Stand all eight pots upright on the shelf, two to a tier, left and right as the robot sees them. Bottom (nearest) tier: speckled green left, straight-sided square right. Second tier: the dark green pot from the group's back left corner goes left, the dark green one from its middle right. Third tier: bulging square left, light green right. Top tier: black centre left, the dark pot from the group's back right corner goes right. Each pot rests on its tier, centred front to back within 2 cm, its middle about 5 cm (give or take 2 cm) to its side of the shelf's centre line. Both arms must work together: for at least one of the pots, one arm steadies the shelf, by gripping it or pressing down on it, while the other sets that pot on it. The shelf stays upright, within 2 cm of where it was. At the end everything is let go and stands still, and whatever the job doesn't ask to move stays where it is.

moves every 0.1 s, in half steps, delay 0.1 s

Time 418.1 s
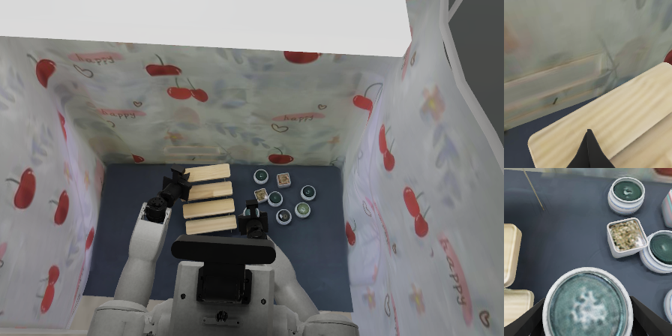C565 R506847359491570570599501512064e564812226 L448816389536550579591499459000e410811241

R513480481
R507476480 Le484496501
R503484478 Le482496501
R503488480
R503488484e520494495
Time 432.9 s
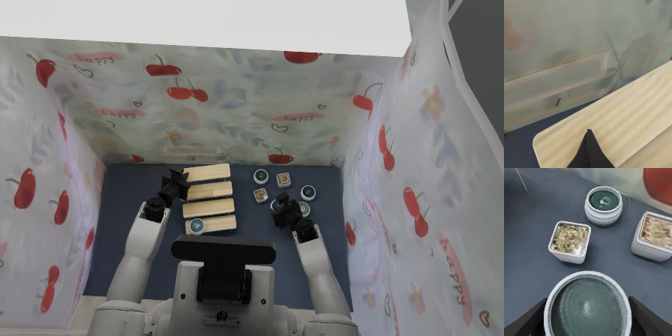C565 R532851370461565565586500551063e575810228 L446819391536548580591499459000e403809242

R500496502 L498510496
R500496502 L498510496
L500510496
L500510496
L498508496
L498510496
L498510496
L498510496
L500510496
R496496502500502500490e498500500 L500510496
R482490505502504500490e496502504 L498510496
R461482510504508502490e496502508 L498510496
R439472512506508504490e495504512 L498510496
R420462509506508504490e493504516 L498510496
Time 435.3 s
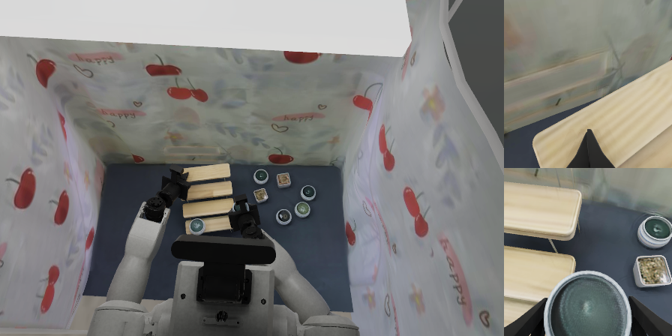C565 R494837363478565573596500529063e572811238 L446819391536548580591499459000e403809242

R492492494e498500502 L498510496
R498496500 L498510496
R500496500 L498510496
R500496500 L498510496
L500510496
R500496500 L500510496
L498510496
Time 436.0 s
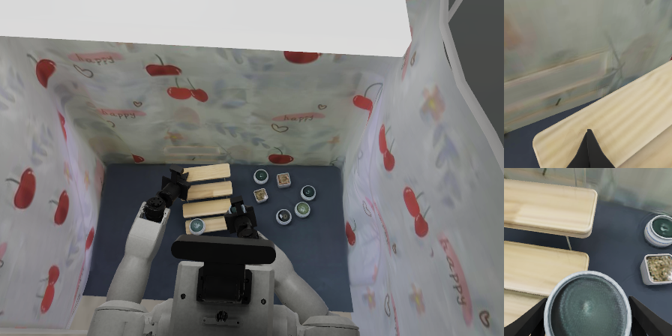C565 R492836361478565572596500529063e572812238 L446819391536548580591499459000e403809242

L498510496
L498510496
L498510496
L498510496
L500510496
L500510496
L498510496
R474506508 L498510496
R451512517 L498510496
R433512526 L498510496
R431516526 L500510496
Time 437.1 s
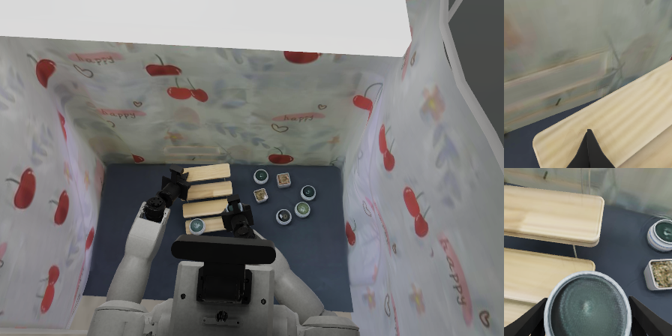C565 R487836363478565573596500528063e569813241 L446819391536548580591499459000e403809242

R457516523e474506538 L500510496
R479514519e492502533 L498510496
R495512514 L498510496
R501510510 L498510496
R500506506500502498514 L498510496
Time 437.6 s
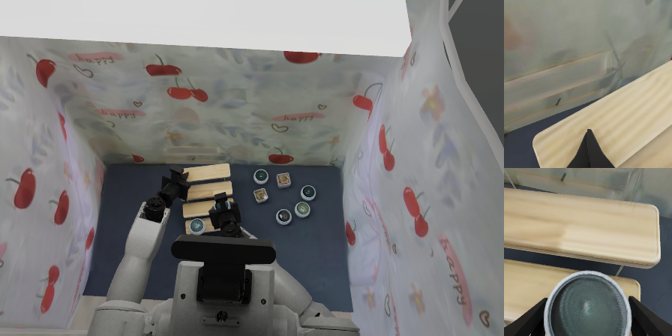C565 R478839366477564573596501529063e562814246 L446819391536548580591499459000e403809242

R502504502500502498514 L500510496
R502504502498500498513e506498508 L498510496
Re506498508 L498510496
R502502504 L500510496
L500510496
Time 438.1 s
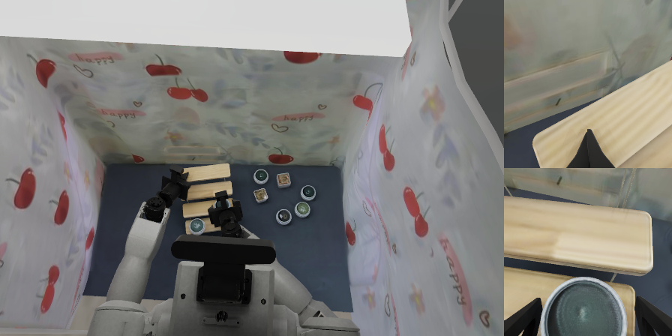C565 R478839368478564574596501528075e562814248 L446819391536548580591499459000e403809242

R500506496 L498510496
R505502486 L498508496
R510496473 L498510496
R527488454 L498510496
R535472444 L500510496
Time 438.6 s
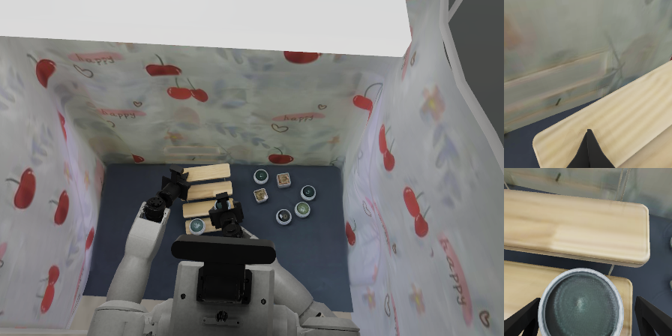C565 R480839365478565573596500528075e564814246 L446819391536548580591499459000e403809242

R526480458 L500510496
R528476464 L498510496
R538464464 L498510496
R546448459 L498510496
R543452455 L500510496
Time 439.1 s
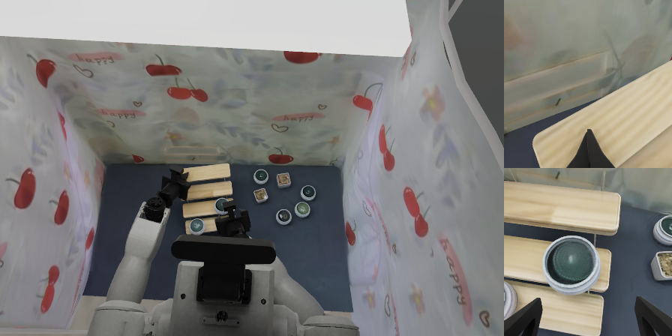C565 R487831355478565573596500528075e571812237 L446819391536548580591499459000e403809242

R524474470 L500510496
R507492488 L498510496
R500502496 L498508496
L498510496
Re508498506 L498510496
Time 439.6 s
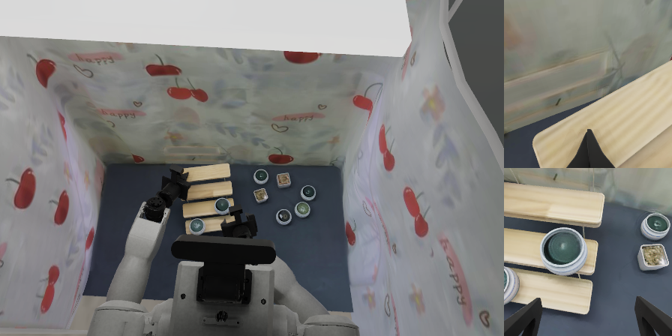C565 R492826350478565573596500529075e576810232 L446819391536548580591499459000e403809242

Re508498506 L498510496
R502496504 L500510496
L500510496
L498510496
L498510496
L498510496
L498510496
L500510496
L500510496
R505508512e500500502 L498510496
R520524537502500502500e496502504 L498510496
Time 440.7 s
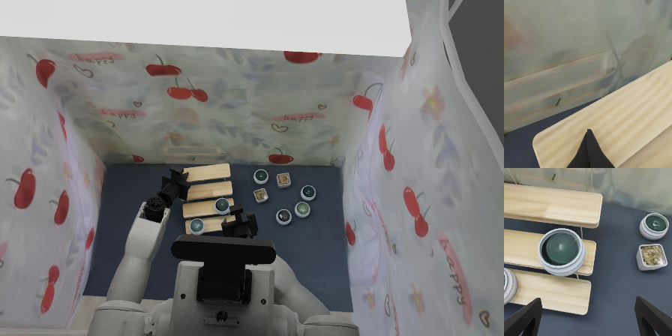C565 R492826350478565573596501528075e576810233 L446819391536548580591499459000e403809242

R538548568504500502500e489504509 L498510496
R570568594504504498500e483506513 L500510496
R580580593e477508517 L500510496
R579580585e475508518 L498510496
R580578571498500498500e477508515 L498510496
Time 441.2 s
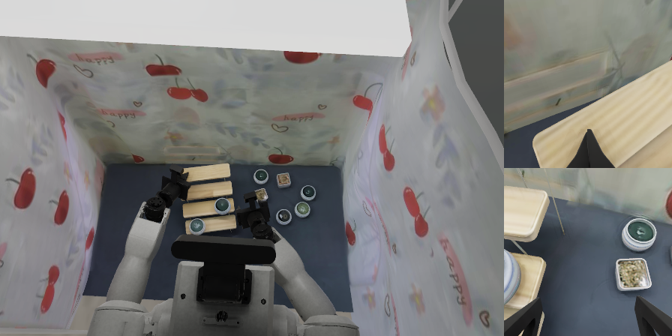C565 R506840369477563574596500529075e574811236 L446819391536548580591499459000e403809242

R567568550e481506513 L498510496
R540544528496500500500e486504507 L498510496
R513518509e492502502 L498510496
R494502500 L500510496
R490496499 L500510496
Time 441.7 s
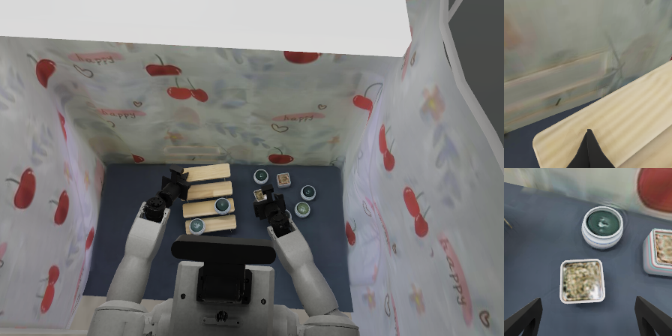C565 R520852378479565573596500528075e572812238 L446819391536548580591499459000e403809242

R494498500 L498510496
R496498500 L498510496
L498510496
L500510496
L498510496
L500510496
L498510496
L498510496
L498510496
L498510496
L500510496
R493522512500496500500 L500496496
R488544527500492500500 L498482496
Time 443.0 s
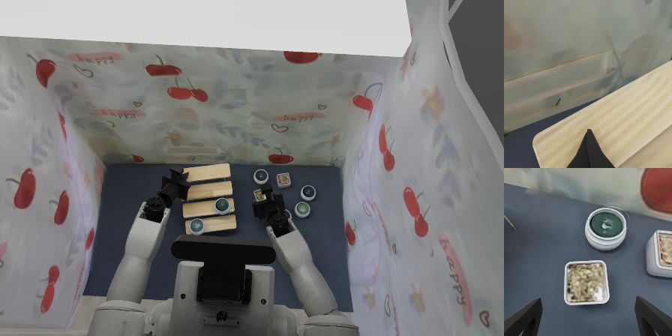C565 R518852379477565573596500529075e571812239 L446819391536548580591499459000e403809242

R488558537500492500500 L498466496
R496558538500494498500 L502448500
R496544532 L479442491514490495540
R493534524 L455442483524478495540
R495522514 L440460468522476495540e508492429
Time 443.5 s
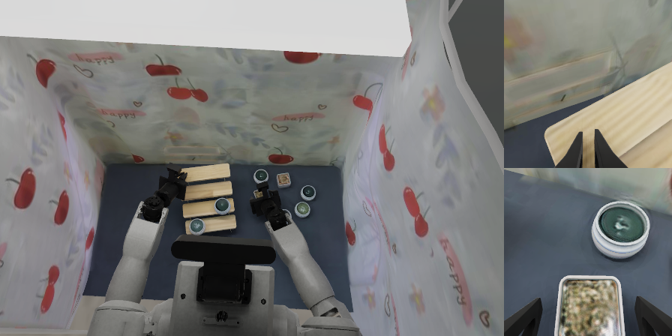C565 R516863386474565571594500535075e571812248 L441814389531548582594500465020e403809240

R494514506 L451480459516482493540e502488430
R498510504 L456480463514488493540
R500506502500500500460 L442472469516484497532
R500502502502500500460 L442472469518482497515
R500502500502500500460 L452476471518484495505
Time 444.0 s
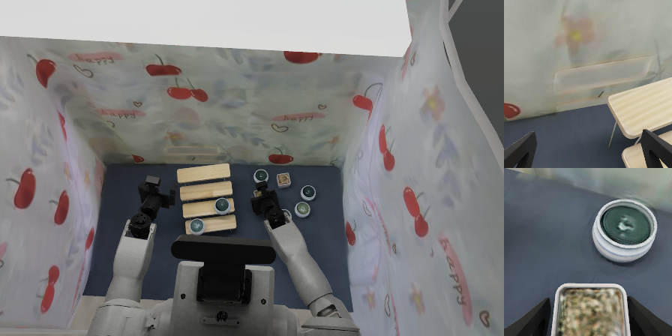C565 R515866388473565571594500535054e569813249 L425812381516539591598502482086e405807224

R500502500500500500460 L450484467516484495500
R502502500500500500460 L444482467518482495500
R502502500500500500460 L446480469518482495500
L444482469518482495500
L444482469518482495500
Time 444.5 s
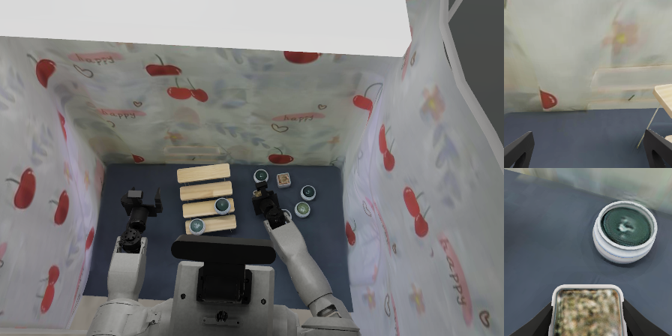C565 R515866388473564572594500535047e569813250 L410813373502529596600501498089e411804212

L446484471516482495500
L471484484512490497500
L498480498508498498500
L504474506508502498500
L504472506508502498500
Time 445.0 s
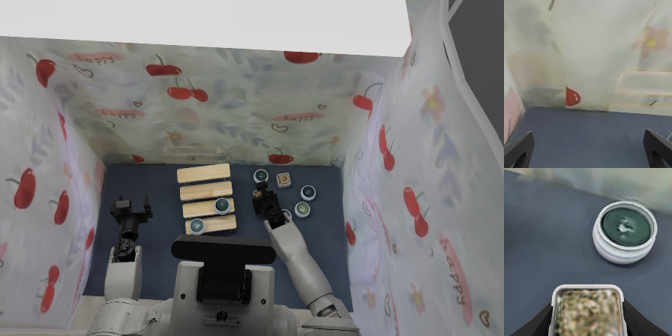C565 R515866388473564572594500535047e569813250 L400814367492524597600500508089e415803206

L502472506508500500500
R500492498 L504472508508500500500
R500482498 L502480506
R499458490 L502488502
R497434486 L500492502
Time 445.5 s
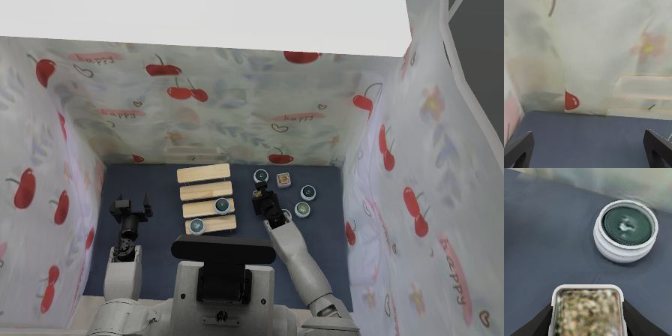C565 R514865387473565571594500535047e569812249 L401812368493521597600499508089e415802206

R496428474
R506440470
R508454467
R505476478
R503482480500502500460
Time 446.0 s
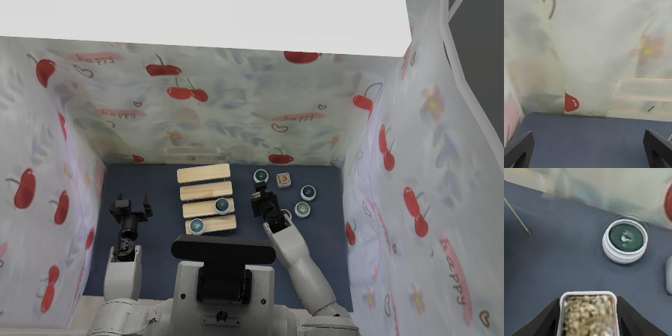C565 R513851381472564571593500536036e572812243 L401811368493521598600499508089e415802206

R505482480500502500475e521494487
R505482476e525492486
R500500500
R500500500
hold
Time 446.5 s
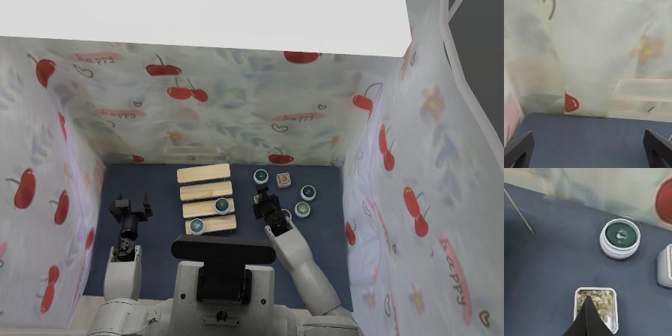C565 R514848378473564572594500535000e575811241 L401811368493521598600499508089e415802207

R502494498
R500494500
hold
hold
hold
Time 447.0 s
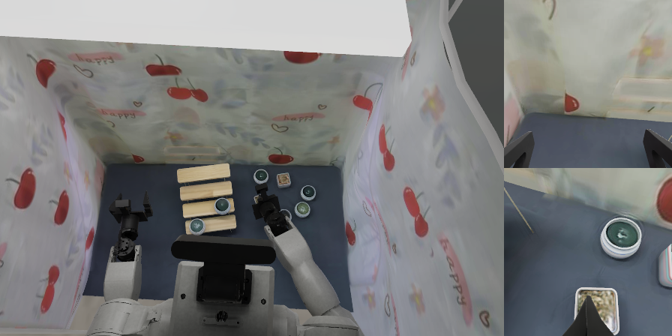C565 R514848378474564572594500535000e575811241 L401811368493521598600499508089e415802207

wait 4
R500500500500500500540
R500500500500500500540
R500500500500500500540
R500500500500500500540
R500500500500500500527
R500500500500500500512
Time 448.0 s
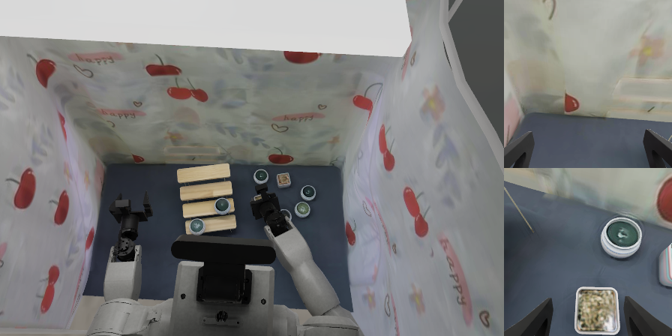C565 R514848378474564572594500535063e575811241 L401811368493521598600499508089e415802207

hold
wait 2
R510528491
R519556483498504500500
R517548485
R508560498
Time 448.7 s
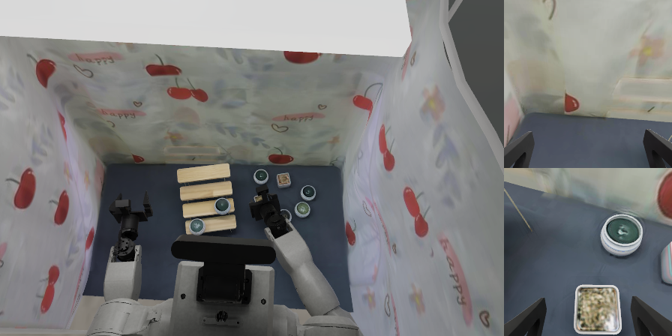C565 R515853377474564572594501534069e575811240 L401811368493521598600499508089e415802207

R499562520500502500500
R500540526
R495526520
R487520521
R487514521
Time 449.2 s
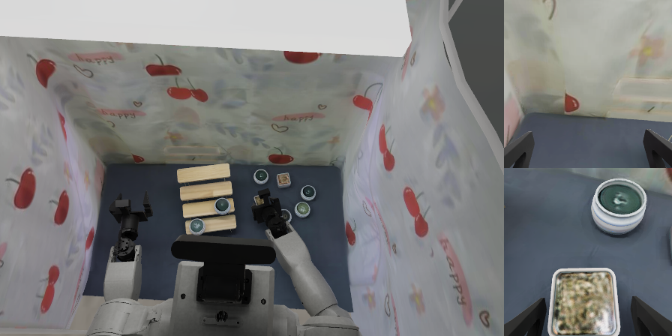C565 R517865379476565572595501532069e573812242 L401811368493521598600499508089e415802207

R495512516
R496504508500500500460
R496500504500500500460
R496498504502500500460
R498500504502500500460
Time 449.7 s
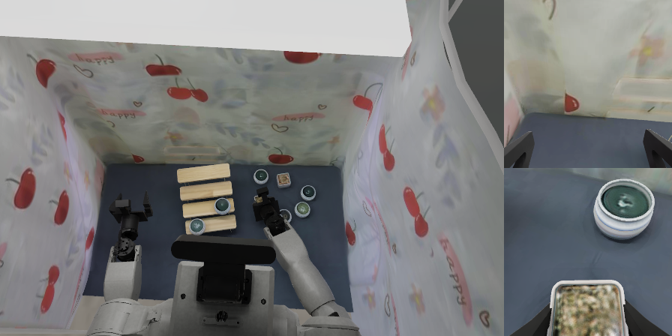C565 R516866381476565572595501531047e571812244 L401811368493521598600499508089e415802207

R498500502500500500460
R498500502500500500460
R498488502
R500478502
R498458492
R493438486
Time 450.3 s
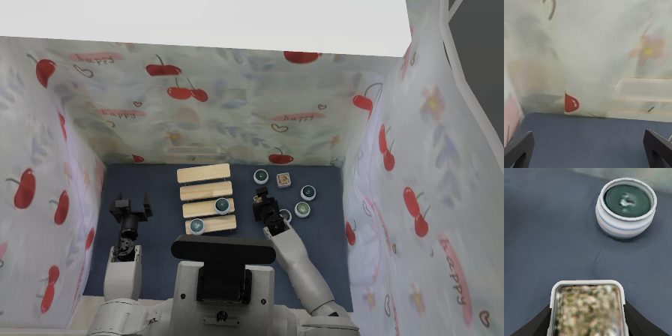C565 R515865381476566571595500532047e571812243 L401811368493521598600499508089e415802207

R486426471
R487428457
R484438441e521492455
R480446431e521490451
R493470458
